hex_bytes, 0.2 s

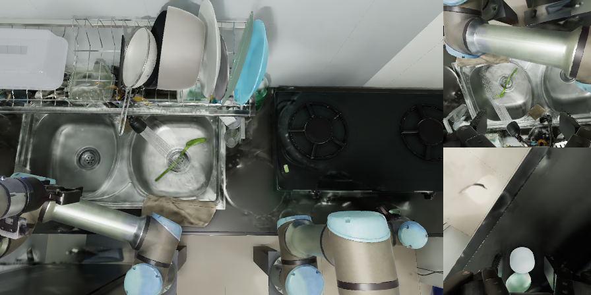R 653 1273 20, 25 95 18, -57 0 82, 55. L -381 837 90, 18 96 21, -97 13 22, 87. Camera 1295, 2 97 23, 100 -2 0

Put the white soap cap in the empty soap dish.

8027FC8008008008006D8800800800800800800006
